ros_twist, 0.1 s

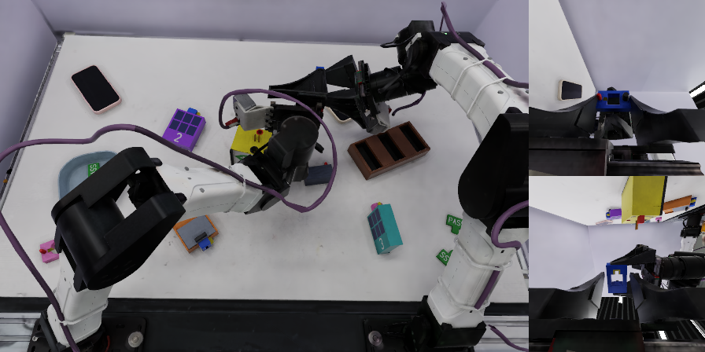R 435 -120 190, 5 86 -50, -100 8 4, 54. L 435 -101 199, 100 -7 0, 0 -1 100, 62. Camera -2 8 698, 44 -3 -90, 0 -100 3

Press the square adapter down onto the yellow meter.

right_twist: {linear: {x: 0.000, y: 0.000, z: 0.000}, angular: {x: 0.00, y: 0.00, z: 0.00}}
right_gripper: {position: 0.053}
left_twist: {linear: {x: 0.000, y: 0.000, z: 0.000}, angular: {x: 0.00, y: 0.00, z: 0.00}}
left_gripper: {position: 0.021}
